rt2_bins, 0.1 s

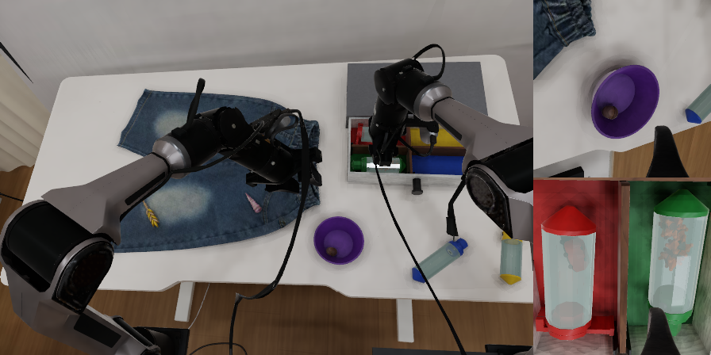R 411 -108 93, -5 4 -100, -100 4 5, 41. L 293 40 197, 0 -51 -86, 9 -86 51, 41. Camera 1 1 856, 41 15 -90, 5 -99 -14

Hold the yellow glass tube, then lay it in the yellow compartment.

0 128 128 128 128 128 128 154 128 128 128 128 128 128 147
